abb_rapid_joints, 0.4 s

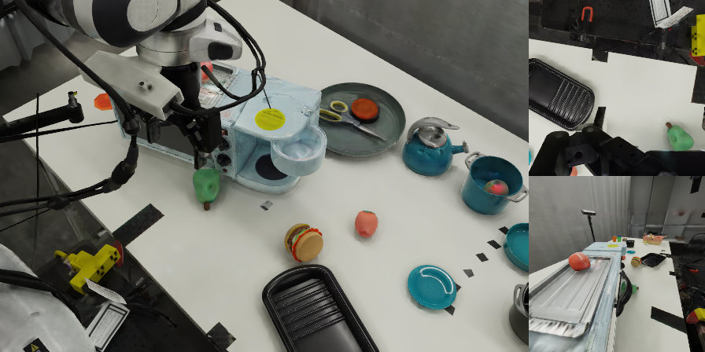R joints 3 -38 7 -143 2 96 1, 304 56 398, -17 -6 -98, -15 99 -4, 88. Camera 29 -393 982, 45 44 -78, 70 -72 0
MoveAbsJ [3.3,-37.7,6.9,-142.6,1.5,96.1,0.7], vmax, fine, tool0;
g_MoveTo 88.2;

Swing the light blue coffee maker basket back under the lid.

MoveAbsJ [1.3,-23.5,5.4,-133.5,-0.6,102.0,-1.6], vmax, fine, tool0;
